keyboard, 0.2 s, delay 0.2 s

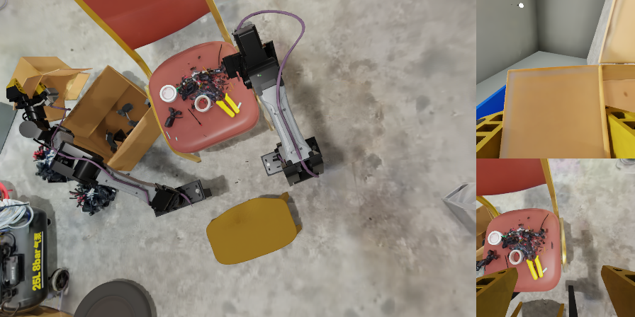R -118 925 362, -28 82 50, 93 11 34, 93. L -900 967 336, -20 -26 95, 9 96 28, 72. Camera 1659, -16 99 6, 99 16 0

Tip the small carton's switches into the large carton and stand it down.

L> a24 f5 s54 k2 q3 l9 x11
